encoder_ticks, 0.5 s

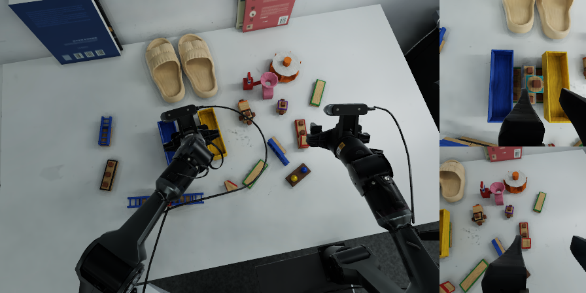R joints 3 68 -52 -13 35 21, 330 -309 216, 67 -12 -74, -17 -99 1, 67. L joints -43 113 -95 28 56 -61, 404 35 141, 51 2 -86, 9 -100 2, 46. Camera 118 13 930, 29 -6 -96, -19 -98 0
2077,2822,1460,1901,2447,2282,67,1561,3330,971,2361,2684,1350,46

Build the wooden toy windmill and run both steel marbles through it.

2077,2822,1460,1901,2447,2282,68,1568,3323,975,2346,2694,1328,48
